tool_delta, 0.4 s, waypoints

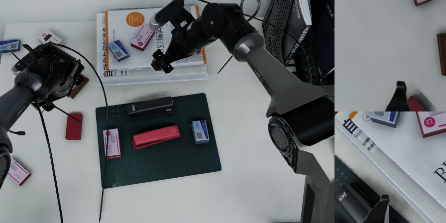R 10 719 448, -43 88 20, 65 15 75, 93. L -264 774 367, -29 94 18, 66 6 75, 62. Camera 854, 0 93 38, 100 0 0

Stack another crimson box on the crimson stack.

R562523509502522468501 L570502519505498472501
